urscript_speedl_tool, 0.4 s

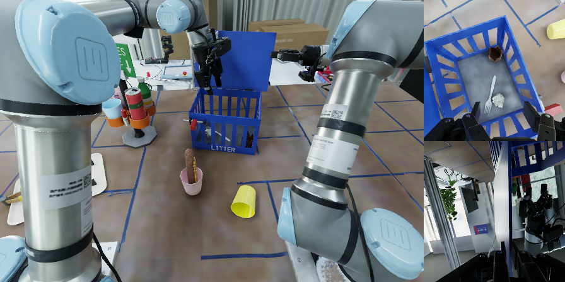R 231 320 833, -100 -2 9, -8 -20 -98, 13. L 5 401 713, 25 96 -13, -50 1 -87, 64. Camera 651, -1 68 73, 100 2 0

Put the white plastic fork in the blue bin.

speedl(in_tool([0.000, 0.000, 0.000, 0.00, 0.00, 0.00]), a=5) # right
rq_move(216) # right
speedl(in_tool([0.067, 0.149, -0.103, 0.46, 0.53, -0.09]), a=5) # left
rq_move(1) # left
